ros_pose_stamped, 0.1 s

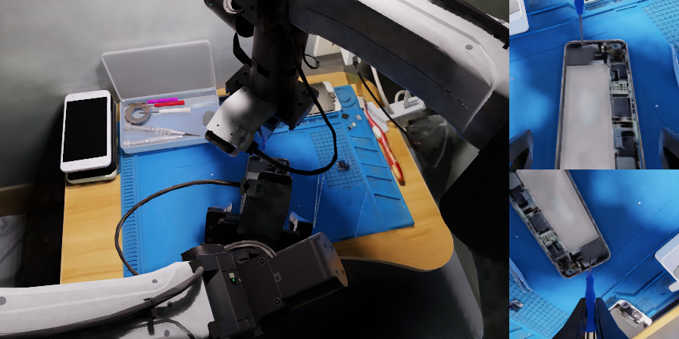R 331 -37 109, -7 4 -100, 61 80 -1, 8. L 226 -26 42, 75 -13 -65, -18 -98 -2, 91. Camera 53 2 548, 44 -4 -90, -4 -100 3
right_pose: {position: {x: 0.3306, y: -0.0372, z: 0.1086}, orientation: {x: -0.319, y: -0.947, z: -0.009, w: 0.040}}
right_gripper: {position: 0.0077}
left_pose: {position: {x: 0.2261, y: -0.0265, z: 0.0416}, orientation: {x: 0.904, y: -0.087, z: 0.418, w: 0.030}}
left_gripper: {position: 0.0912}

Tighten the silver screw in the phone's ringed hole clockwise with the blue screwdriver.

right_pose: {position: {x: 0.3358, y: -0.0532, z: 0.1145}, orientation: {x: -0.254, y: -0.967, z: 0.007, w: 0.006}}
right_gripper: {position: 0.0000}
left_gripper: {position: 0.0918}
